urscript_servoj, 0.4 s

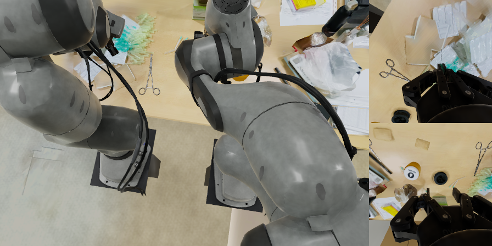R joints 11 -41 21 -168 10 141 19, 329 -60 252, 26 0 -97, -5 100 -2, 60. L joints 3 -1 15 -162 2 162 66, 347 326 82, 0 1 -100, 74 67 1, 6. Camera -100 -24 989, 22 3 -97, 15 -99 0
servoj([0.1852, -0.7206, 0.3630, -2.9344, 0.1785, 2.4640, 0.3295]) # right
rq_move(81) # right
servoj([0.0572, -0.0088, 0.2703, -2.8351, 0.0407, 2.8248, 1.1473]) # left
rq_move(238) # left

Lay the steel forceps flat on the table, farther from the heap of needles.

servoj([0.1701, -0.3932, 0.5395, -2.8267, 0.1727, 2.6067, 0.4923]) # right
rq_move(108) # right
servoj([0.2028, 0.1291, 0.3463, -2.6426, -0.1029, 2.7601, 1.6377]) # left
rq_move(255) # left
